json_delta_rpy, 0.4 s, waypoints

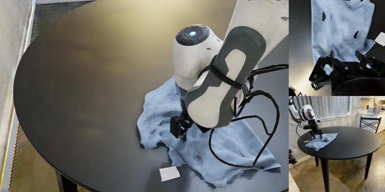R 513 115 32, 12 -15 -98, -45 87 -18, 88. Camera -151 362 806, 72 -11 -68, -16 -99 0

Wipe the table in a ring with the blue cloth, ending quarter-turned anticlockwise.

{"arm": {"position": {"x": -16.0, "y": -127.7, "z": -8.9}, "rotation": {"roll": -0.2, "pitch": 2.1, "yaw": 4.6}}}
